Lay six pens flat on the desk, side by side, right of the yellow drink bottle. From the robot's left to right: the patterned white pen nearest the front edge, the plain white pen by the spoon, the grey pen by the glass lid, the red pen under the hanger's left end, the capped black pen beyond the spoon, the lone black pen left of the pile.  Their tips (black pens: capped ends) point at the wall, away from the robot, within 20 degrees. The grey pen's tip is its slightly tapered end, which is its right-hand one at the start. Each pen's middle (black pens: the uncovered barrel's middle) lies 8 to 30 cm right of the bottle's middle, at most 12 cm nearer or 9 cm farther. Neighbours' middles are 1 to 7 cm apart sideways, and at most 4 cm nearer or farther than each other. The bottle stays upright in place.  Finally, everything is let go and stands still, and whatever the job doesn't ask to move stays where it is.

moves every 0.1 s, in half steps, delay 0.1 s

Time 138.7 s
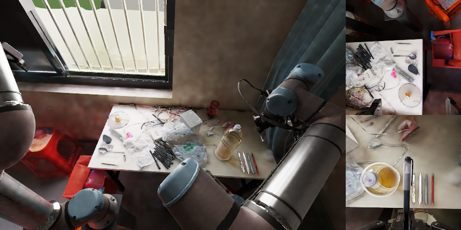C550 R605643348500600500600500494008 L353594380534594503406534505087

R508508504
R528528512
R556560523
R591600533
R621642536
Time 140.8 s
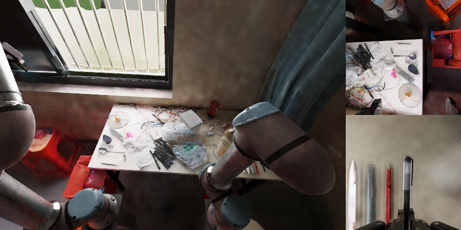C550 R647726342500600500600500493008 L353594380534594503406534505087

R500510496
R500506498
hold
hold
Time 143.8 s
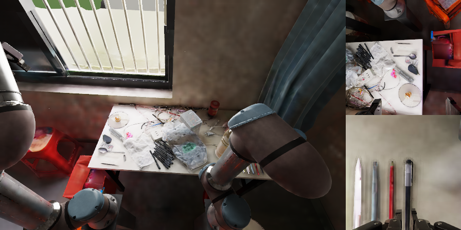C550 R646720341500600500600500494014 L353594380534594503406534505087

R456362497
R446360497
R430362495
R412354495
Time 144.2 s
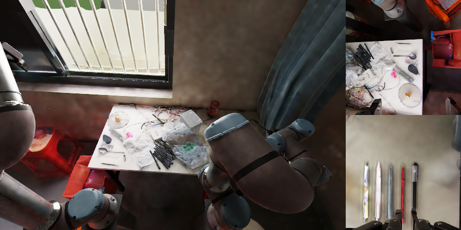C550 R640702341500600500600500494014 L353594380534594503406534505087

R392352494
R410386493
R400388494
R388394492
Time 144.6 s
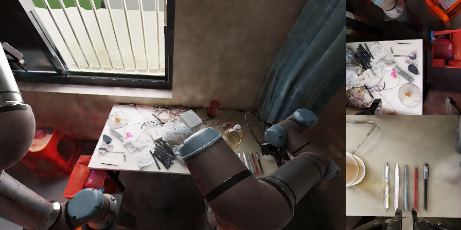C550 R629685340500600500600500494014 L353594380534594503406534505087

R370388490
R354386490
R384412492
R380412490
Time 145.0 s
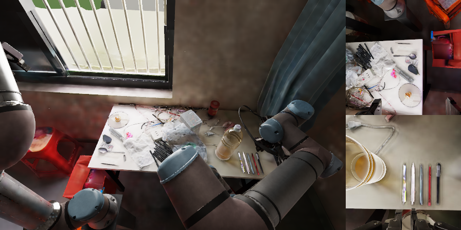C550 R615673339500600500600500494014 L353594380534594503406534505087

R374410490
R360402488
R348394486
R382416488
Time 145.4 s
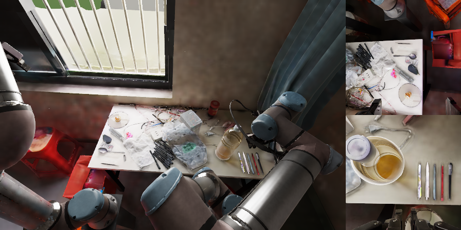C550 R599662338500600500600500494014 L353594380534594503406534505087

R378414488
R374410488
R360402488
R348394486
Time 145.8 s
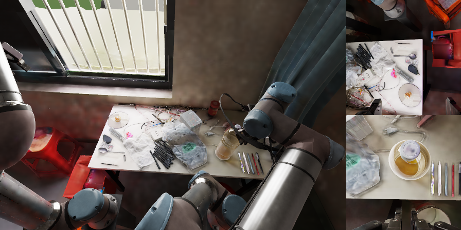C550 R584651337500600500600500494014 L353594380534594503406534505087

R380416488
R378414488
R374410488
R360402488
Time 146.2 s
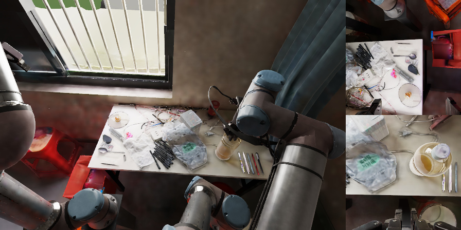C550 R568640336500600500600500494014 L353594380534594503406534505087

R360402488
R364404488
R382418488
R400430490
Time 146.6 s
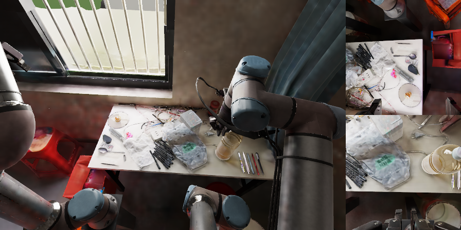C550 R551629335500600500600500494014 L353594380534594503406534505087

R430452493
R456468495
R476482496
R490490498
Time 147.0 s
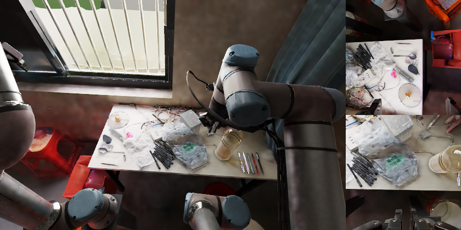C550 R542623334500600500600500494014 L353594380534594503406534505087

R496494498
R498496500
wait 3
R500500502500496500500
R498504506500490500500
R496508512500482500500
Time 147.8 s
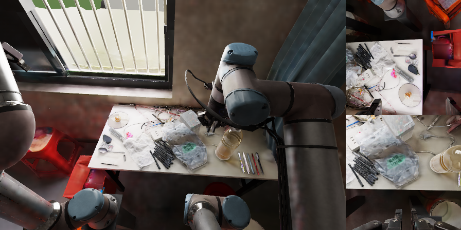C550 R541622334500600500600500494014 L353594380534594503406534505087

R492514518500476500500
R490520526498468500500
R488526530498460500500
R485530536496454500500
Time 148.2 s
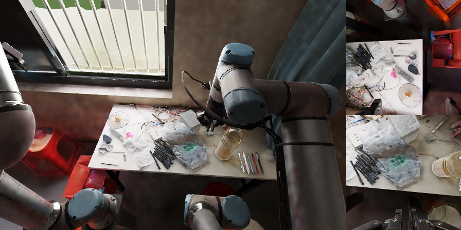C550 R540623336500600499600500503014 L353594380534594503406534505087

R483534540496446500500
R479540544496440502500
R475544546496434502500
R471550550496428502500
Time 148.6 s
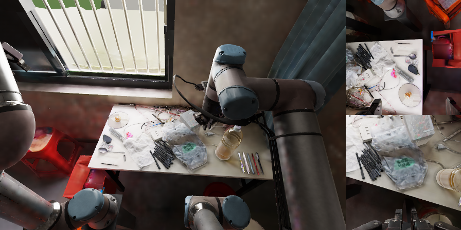C550 R538627341500600498597500524014 L353594380534594503406534505087

R467554551496424502500
R463560553494418502500
R459564553494414502500
R455570555494410502500
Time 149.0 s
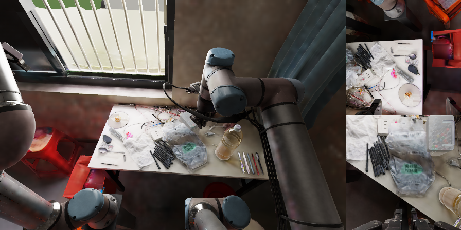C550 R534633347500600496585502553014 L353594380534594503406534505087

R451574553494406504500
R447580553494402504500
R443584549494398504500
R439588547492396504500
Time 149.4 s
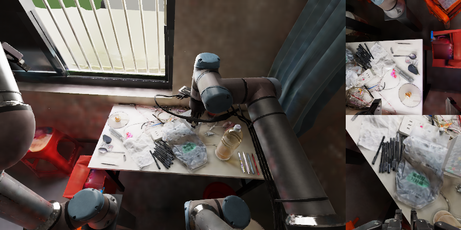C550 R529641354501600494558504581014 L353594380534594503406534505087

R435592543492394506500
R433596539492392506500
R431600535492390506500
R428602531492390508500
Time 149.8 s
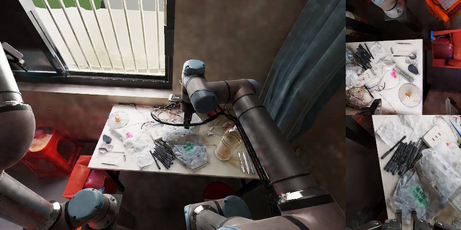C550 R521652359502600492518508598014 L353594380534594503406534505087

R426604525492390508500
R424606521490390508500
R424608515490390508500
R424610509490390508500
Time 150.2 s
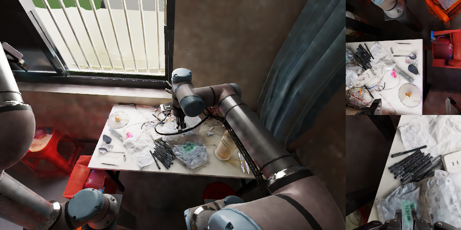C550 R512664363504599490472511595014 L353594380534594503406534505087

R424610503490390510500
R426610499490392510500
R428608493490392510500
R430608489490396510500
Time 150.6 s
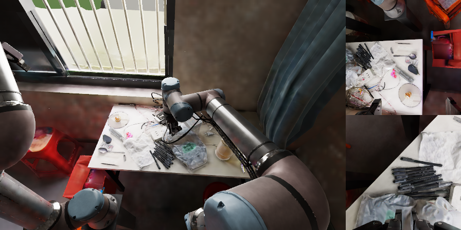C550 R503677364505599487432513573014 L353594380534594503406534505087

R432606485490398510500
R434604481490400510500
R436602477488404510500
R440598475488408510500
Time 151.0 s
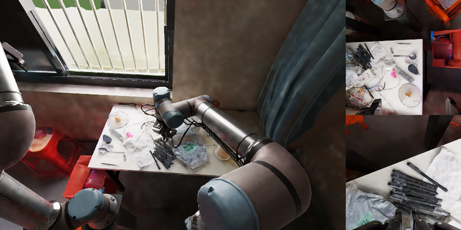C550 R495690362507599486408512537014 L353594380534594503406534505087

R444594471488412510500
R448590471490416510500
R451584469490420508500
R457580469490426508500
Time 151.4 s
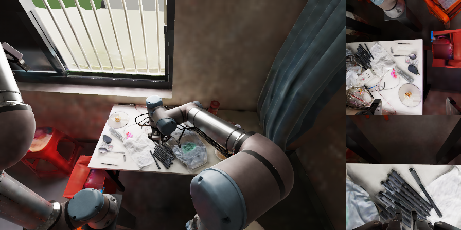C550 R488701359508598484400508500014 L353594380534594503406534505087

R461574469490432508500
R466568471492438508500
R470562470492444506500
R474554472494450506500
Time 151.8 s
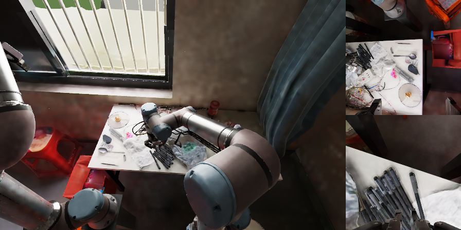C550 R483710356510598483404505471014 L353594380534594503406534505087

R478546476494456506500
R482538480494464504500
R486530484496472504500
R490522488496480502500
